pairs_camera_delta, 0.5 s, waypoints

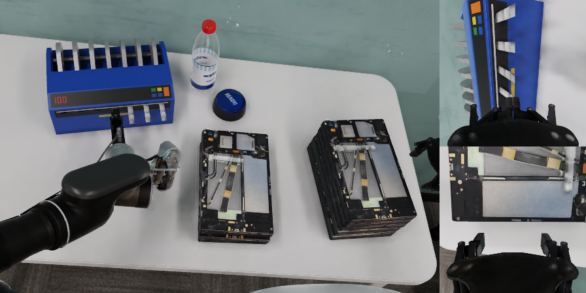R 430 48 959, -34 49 80, -13 -87 48, 70. L -227 -47 993, -24 -48 84, -2 87 49, 1. Camera 932, 13 -52 -84

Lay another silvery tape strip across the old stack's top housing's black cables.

R: position x=+0 y=+0 z=+0 | L: position x=+27 y=+56 z=-45 rotation rx=-1.5 ry=+3.8 rz=+6.3 grip=-1
